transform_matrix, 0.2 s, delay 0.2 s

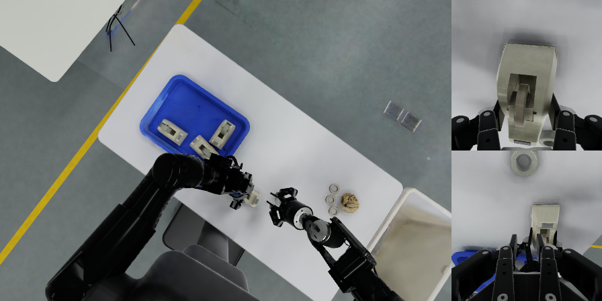R 281 -70 128, -6 42 -91, -99 -13 0, 29. L 233 7 39, -11 -36 -93, 98 14 -17, 50. Camera 306 148 1003, 3 2 -100, 56 -83 0
right matrix: 0.122 -0.991 -0.056 0.281 -0.898 -0.134 0.420 -0.070 -0.424 -0.001 -0.906 0.128; gripper: 0.029
left matrix: -0.189 0.975 -0.114 0.233 0.924 0.138 -0.358 0.007 -0.333 -0.173 -0.927 0.039; gripper: 0.050

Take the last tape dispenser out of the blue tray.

right matrix: 0.122 -0.991 -0.055 0.281 -0.898 -0.134 0.420 -0.069 -0.424 -0.002 -0.906 0.128; gripper: 0.030
left matrix: -0.194 0.974 -0.113 0.234 0.922 0.142 -0.361 0.006 -0.336 -0.175 -0.925 0.037; gripper: 0.009
